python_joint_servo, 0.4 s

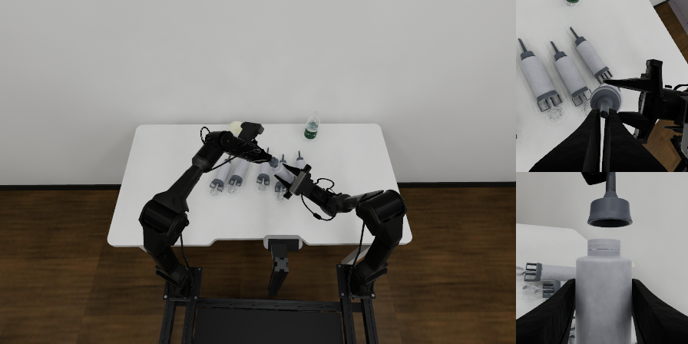R joints 27 104 -33 -26 -63 -10, 346 -48 192, 66 74 -10, 73 -61 31, 43. L joints -27 98 -91 -31 57 11, 350 12 286, 23 -62 -75, -54 -72 44, 5. Camera -164 45 1079, 50 -1 -87, -1 -100 0
right.servo_j([0.469, 1.812, -0.568, -0.454, -1.103, -0.171])
right.gripper.move(0.043)
left.servo_j([-0.463, 1.709, -1.591, -0.533, 0.991, 0.190])
left.gripper.move(0.005)

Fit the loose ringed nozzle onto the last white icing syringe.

right.gripper.move(0.031)
left.servo_j([-0.485, 1.700, -1.525, -0.543, 0.931, 0.205])
left.gripper.move(0.000)
